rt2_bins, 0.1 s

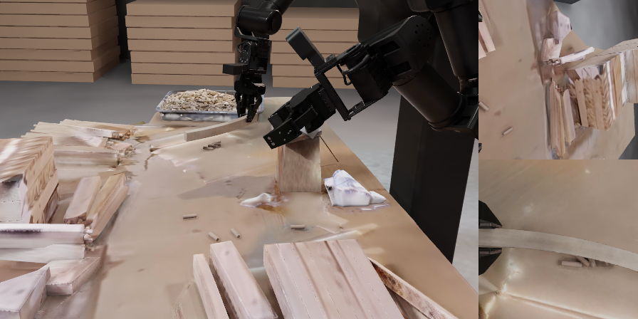R 295 -360 69, 15 14 -98, 71 -71 1, 18. L 357 339 256, 79 -18 -58, -24 -97 -3, 107. Camera 509 1227 580, -11 -92 -38, -99 12 0

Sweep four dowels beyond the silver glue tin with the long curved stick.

0 127 132 127 128 128 114 255 128 128 128 128 128 128 0
